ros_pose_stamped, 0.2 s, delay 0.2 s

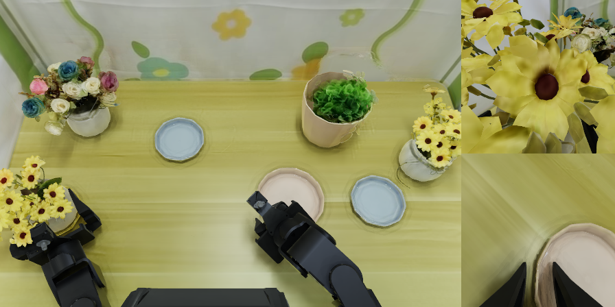R 335 -83 16, 59 35 -72, 68 -70 22, 29. L 335 333 65, 85 53 2, 53 -85 1, 99. Camera 83 -13 757, 47 0 -88, 0 -100 0
right_pose: {position: {x: 0.3349, y: -0.0828, z: 0.0164}, orientation: {x: -0.843, y: -0.387, z: -0.371, w: 0.040}}
right_gripper: {position: 0.0287}
left_pose: {position: {x: 0.3355, y: 0.3332, z: 0.0650}, orientation: {x: -0.673, y: -0.195, z: -0.687, w: 0.193}}
left_gripper: {position: 0.0987}

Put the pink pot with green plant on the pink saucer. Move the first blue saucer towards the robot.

right_pose: {position: {x: 0.3385, y: -0.0857, z: 0.0543}, orientation: {x: -0.846, y: -0.380, z: -0.372, w: 0.042}}
right_gripper: {position: 0.0301}
left_pose: {position: {x: 0.3012, y: 0.3120, z: 0.0622}, orientation: {x: -0.678, y: -0.196, z: -0.682, w: 0.191}}
left_gripper: {position: 0.0996}
